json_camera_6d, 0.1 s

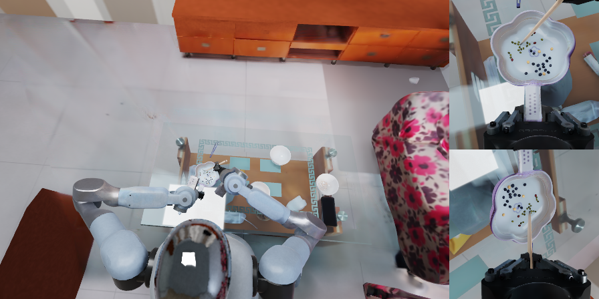R -46 85 1211, -30 -21 93, -76 -53 -37, 5. L -136 230 1218, 10 11 99, 93 33 -13, 28. Camera 1226, 2 -43 -90
{"right": {"position": [-0.046, 0.085, 1.211], "rotation": [-0.572, 0.820, 0.001, -0.762, -0.531, -0.370], "gripper": 0.005}, "left": {"position": [-0.136, 0.230, 1.218], "rotation": [0.345, -0.936, 0.066, 0.933, 0.334, -0.134], "gripper": 0.028}}

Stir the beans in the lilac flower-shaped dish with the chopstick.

{"right": {"position": [-0.059, 0.108, 1.199], "rotation": [-0.572, 0.821, -0.003, -0.761, -0.531, -0.373], "gripper": 0.000}, "left": {"position": [-0.136, 0.230, 1.217], "rotation": [0.345, -0.936, 0.066, 0.933, 0.335, -0.135], "gripper": 0.000}}
